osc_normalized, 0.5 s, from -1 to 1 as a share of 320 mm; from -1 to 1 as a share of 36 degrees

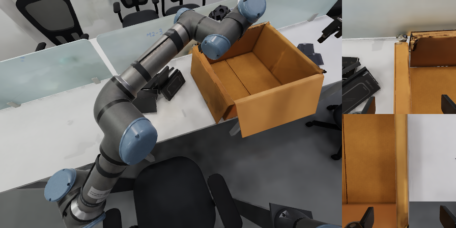R 780 -559 314, 6 7 -100, 46 -89 -3, 87. L 714 -45 293, 48 29 -83, 46 -88 -4, 87. Camera 91 -9 774, 43 17 -89, 18 -98 -10

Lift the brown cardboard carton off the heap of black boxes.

[0.001, 0.001, -0.002, 0.000, 0.000, 0.000, -1.00, 0.003, 0.001, -0.002, 0.000, 0.000, 0.000, -1.00]
